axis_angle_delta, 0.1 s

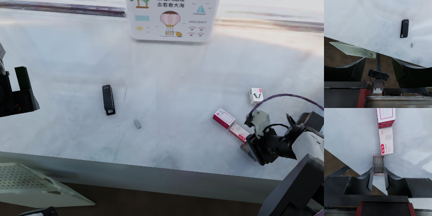R 299 -353 31, 37 37 -85, 70 -72 -1, 33. L 265 316 267, 53 17 -83, 30 -95 0, 86. Camera 35 -72 770, 47 5 -88, 11 -99 0

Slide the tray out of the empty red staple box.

right position: 1.0 -2.3 0.7; rotation: -0.49 0.78 -0.40 6.1; gripper: 3.1
left position: 0.0 0.0 0.0; rotation: 0.26 -0.93 -0.28 0.1; gripper: 8.7
